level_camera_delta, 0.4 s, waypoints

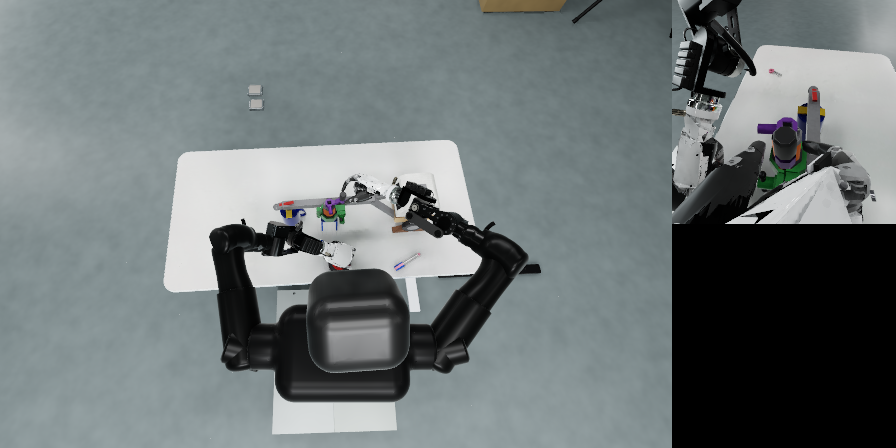R 40 936 444, -85 50 -18, -21 0 98, 33, tips -17 117 200, -17 167 214, -29 117 165, -49 121 160, -70 124 156. L 28 1161 283, 0 100 0, 95 0 -31, 52, tips 18 95 206, 20 176 208, 30 114 158, 51 119 153, 72 125 149. Camera 1207, 1 94 35, 100 -1 0

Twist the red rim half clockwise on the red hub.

R500500500500500500504t500501500 L497470496496496500506i500500500m500500500
